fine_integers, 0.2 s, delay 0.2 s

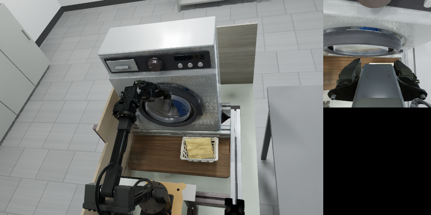R 264 -17 360, 57 -15 -81, 1 -98 19, 55. Camera -199 -253 927, 57 30 -77, 19 -95 -24
26366,-1748,36010,28251,1011,8770,5502

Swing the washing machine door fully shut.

26055,-1630,35924,28320,1053,8666,5596
